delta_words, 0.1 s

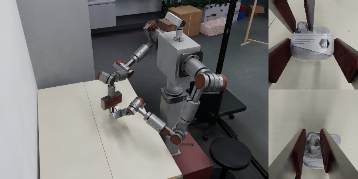R -166 1210 1483, -6 99 15, 80 -4 60, 18. L -132 1217 1457, -38 65 65, 86 -1 51, 53. Camera 1290, 0 56 83, 100 0 0

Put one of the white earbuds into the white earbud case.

R right 1 near 2 tipaway 0 close 3 L right 1 up 3 away 5 tipaway 0 close 41
